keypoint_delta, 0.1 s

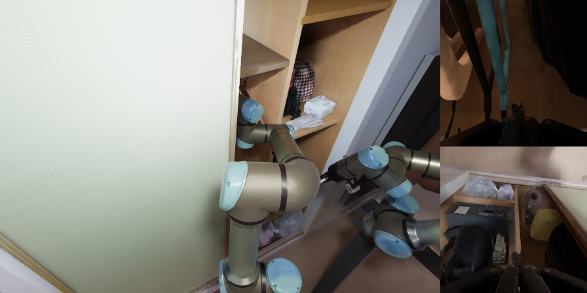R 422 833 669, -26 88 39, -83 0 -56, 0. L -50 552 964, -56 15 81, -82 0 -57, 0. Camera 2063, 0 69 73, 100 0 0

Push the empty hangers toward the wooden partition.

R500500500500500500500500500 L510500504512499509505499503
